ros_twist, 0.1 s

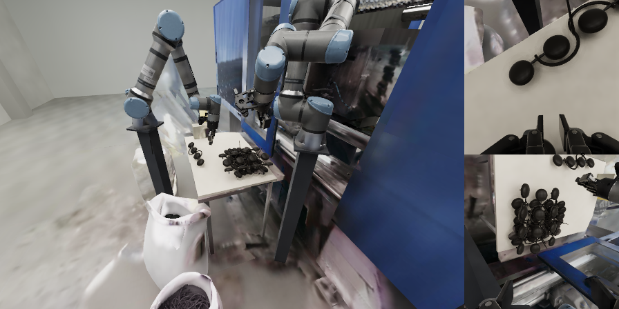R -164 -236 474, 64 14 -76, 60 52 61, 88. L 129 110 157, -7 14 -99, 99 9 -6, 22. Camera -892 -316 745, 82 22 -53, 26 -97 0

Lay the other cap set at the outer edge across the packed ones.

right_twist: {linear: {x: 0.000, y: 0.000, z: 0.000}, angular: {x: 0.00, y: 0.00, z: 0.00}}
right_gripper: {position: 0.088}
left_twist: {linear: {x: 0.057, y: 0.255, z: -0.021}, angular: {x: 0.10, y: -0.04, z: 1.05}}
left_gripper: {position: 0.022}
